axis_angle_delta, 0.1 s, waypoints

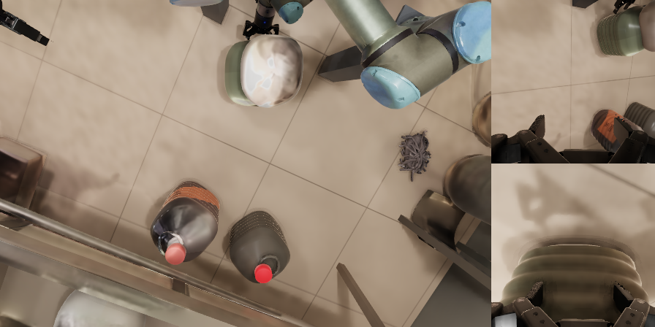R -65 68 111, -57 -16 -80, 35 -94 -6, 88. L -402 621 637, -18 -41 -89, 1 -91 42, 87. Camera -314 85 1531, -18 -14 -97, 43 -90 5

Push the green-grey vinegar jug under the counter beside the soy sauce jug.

right position: 0.4 0.0 0.0; rotation: -0.40 -0.13 -0.91 0.1; gripper: 8.8
left position: 0.0 0.0 0.0; rotation: 0.71 0.13 -0.69 0.5; gripper: 8.7
